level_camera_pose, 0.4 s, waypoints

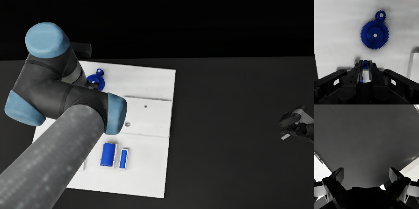R 271 539 117, 2 100 1, 77 -1 -64, 85. L -215 792 328, 0 100 1, 99 0 -10, 12. Camera 848, 0 93 36, 100 0 0
R568635279502600501577499436085 L446698332500600501599500490012

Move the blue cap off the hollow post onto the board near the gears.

L456702331500600501599500490000
